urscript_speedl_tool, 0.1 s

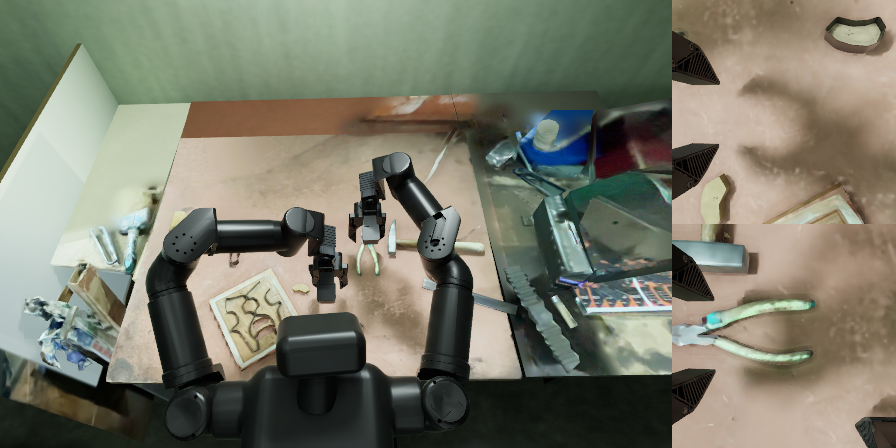R 73 1090 666, 0 100 0, -100 0 -1, 61. L -40 1103 511, 2 100 3, -100 2 0, 54. Camera 1155, -2 83 55, 100 2 0

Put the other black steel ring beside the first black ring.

speedl(in_tool([0.000, 0.000, 0.000, 0.00, 0.00, 0.00]), a=5) # right
rq_move(102) # right
speedl(in_tool([0.343, -0.187, -0.020, -0.18, 0.71, 0.16]), a=5) # left
rq_move(118) # left
